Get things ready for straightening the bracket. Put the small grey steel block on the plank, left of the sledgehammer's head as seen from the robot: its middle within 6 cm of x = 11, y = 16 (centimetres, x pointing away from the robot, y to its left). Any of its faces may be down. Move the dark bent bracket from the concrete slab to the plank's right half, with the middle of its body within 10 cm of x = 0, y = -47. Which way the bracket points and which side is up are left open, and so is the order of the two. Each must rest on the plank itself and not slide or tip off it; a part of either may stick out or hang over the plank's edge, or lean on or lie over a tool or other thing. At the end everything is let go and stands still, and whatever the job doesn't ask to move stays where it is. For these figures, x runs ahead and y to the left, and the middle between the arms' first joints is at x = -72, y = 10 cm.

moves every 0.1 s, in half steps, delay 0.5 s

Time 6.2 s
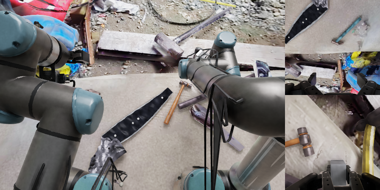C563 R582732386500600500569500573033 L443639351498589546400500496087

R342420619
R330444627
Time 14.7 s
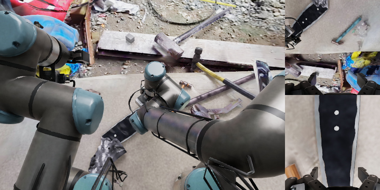C563 R514737353500600500435500576087 L443639351498589546400500496087

R500502500500502500460
R500502500500500500460
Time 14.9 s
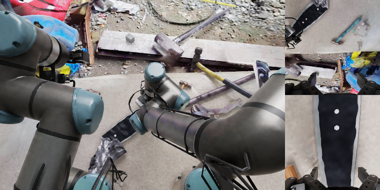C563 R514737353500600500435500576087 L443639351498589546400500496087

R500502500500500500460
hold
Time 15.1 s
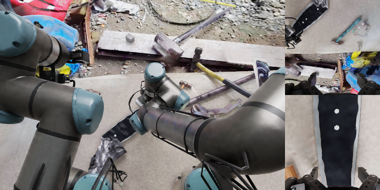C563 R514737353500600500435500576087 L443639351498589546400500496087

R502498500497500506460
R502496500493502509460
